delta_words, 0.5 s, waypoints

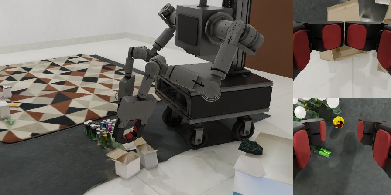R -153 864 1960, -12 99 2, 29 2 96, 74. L -117 786 1487, -31 92 22, 82 15 55, 1. Camera 947, 0 34 94, 100 0 0

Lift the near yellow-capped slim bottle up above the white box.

R down 15 open 9 L right 0 tipaway 0 close 1
